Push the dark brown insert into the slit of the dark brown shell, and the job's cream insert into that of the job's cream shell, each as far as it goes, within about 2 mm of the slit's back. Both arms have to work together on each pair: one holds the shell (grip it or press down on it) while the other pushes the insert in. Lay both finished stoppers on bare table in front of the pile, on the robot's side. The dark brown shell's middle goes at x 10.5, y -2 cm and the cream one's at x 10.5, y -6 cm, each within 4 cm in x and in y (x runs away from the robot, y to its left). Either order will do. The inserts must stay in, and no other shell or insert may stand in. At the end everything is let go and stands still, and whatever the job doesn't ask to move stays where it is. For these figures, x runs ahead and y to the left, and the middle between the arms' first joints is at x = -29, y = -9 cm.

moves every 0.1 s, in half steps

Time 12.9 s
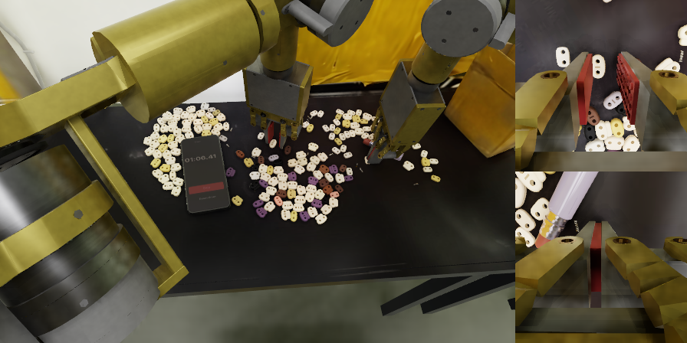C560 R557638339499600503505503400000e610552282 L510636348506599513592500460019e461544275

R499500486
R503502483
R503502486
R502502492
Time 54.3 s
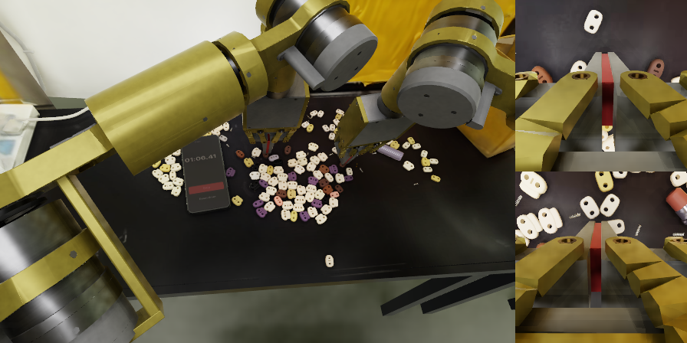C560 R542638340495597523598500520000e607564276 L505637345499598520600499507000e455557273

hold
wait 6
R503500502500516500500 L501500503
R507500504500532500500 L502500505
R505500503499534502500 L503500506
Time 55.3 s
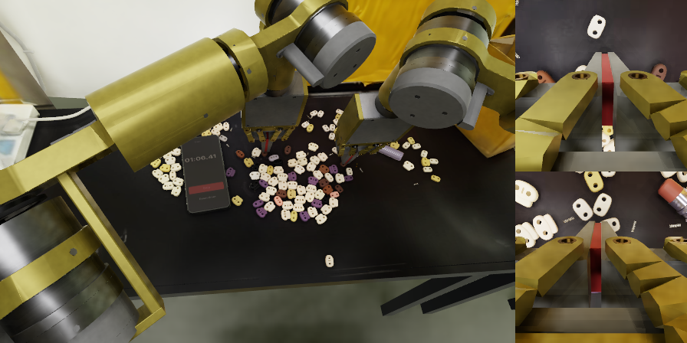C560 R543638340498597524600500509000e605564275 L505637346499598520600500507000e455557273

R505500503499532502500 L503500506
R510500503498532499500 L506500510
R515500502498532499500e492480507 L508500514
R519498504501532498500 L510500515
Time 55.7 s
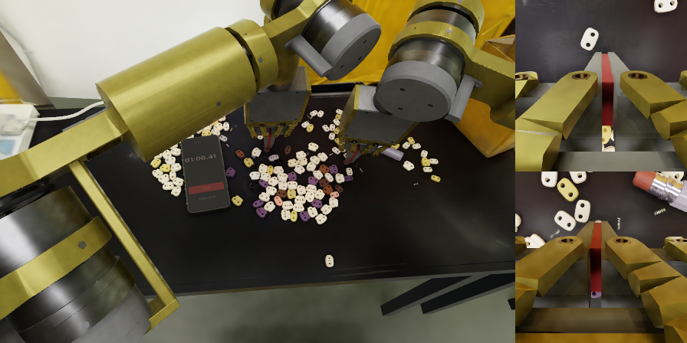C560 R546638341504597522598501480000e603560276 L506637349499598520600500507000e458552274

R515498502500532500500 L510500515
R520500505500530500500 L510500515
R525500505501530498500 L510498515
R500500500500500500500 L500500500
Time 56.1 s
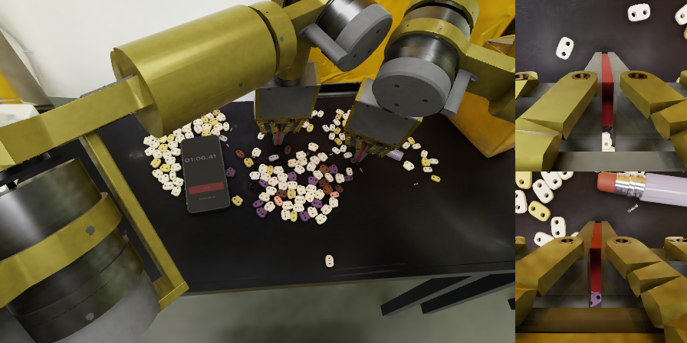C560 R550638341509597521592500461000e602557277 L510637350501598519600498506000e462545275

R500500500500500500500 L500500500500500500500
R507502499500510500500 L511510497
R502498501 L505500498
L500498500
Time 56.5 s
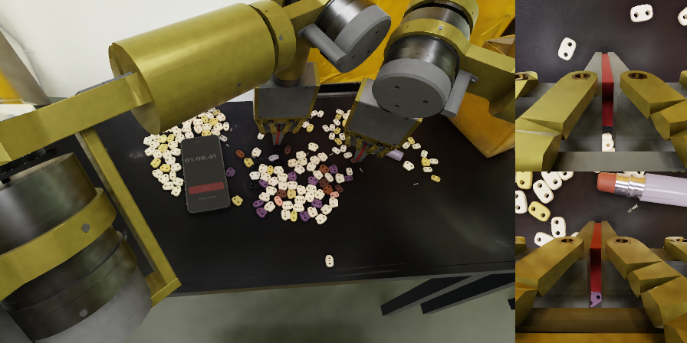C560 R550638341509597521591500460000e602557277 L510637350501598519600498506000e462544275

hold
hold
hold
R506500501500502500500 L501488498499500497500
R511500501 L501478498498498495500
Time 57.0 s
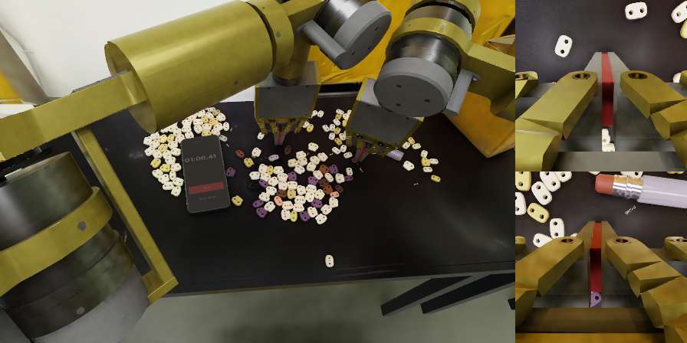C560 R551637341509597521591500459000e603557277 L511636350502598519600496506000e461545275

R512500502 L498488492500498496529
R512500502 L493500484501500498529e475544495
R517502498500508500500 L493510489500500500525e494538490
R520502493500514500500 L502512497498500499507
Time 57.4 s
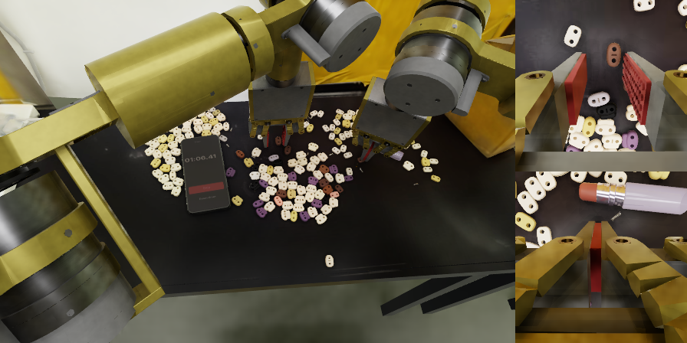C560 R554637341510597521590500456000e605559278 L509636348503598519600495507028e456550275

R519500490500514500500 L503506499
R522500489500514500500
R519502488500508500500
R513502485500504500500
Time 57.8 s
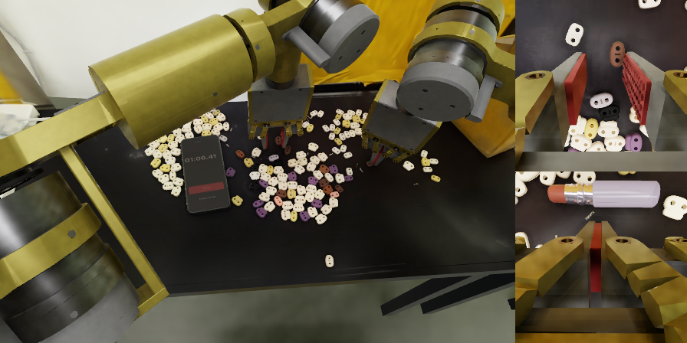C560 R558637339511597520586500449000e608562277 L509637348503598518600496507028e457550275

R509500489 Le503512495
R507500492500502500500 Le503512495
R509500489500504500500
R510502487
